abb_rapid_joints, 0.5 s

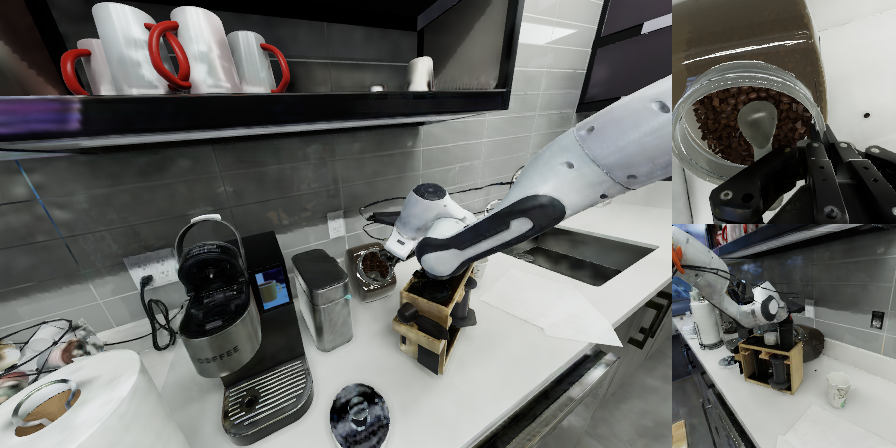R joints 18 17 -5 -111 -24 159 -135, 717 163 148, 53 -3 -85, -19 -98 -9, 6. Camera 147 519 550, 90 -26 -34, -31 -94 -11
MoveAbsJ [17.7,16.9,-4.6,-111.3,-23.5,159.0,-134.7], vmax, fine, tool0;
g_MoveTo 6.2;

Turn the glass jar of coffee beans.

MoveAbsJ [26.8,16.6,-10.2,-110.0,-33.4,151.3,-112.0], vmax, fine, tool0;
g_MoveTo 0.0;
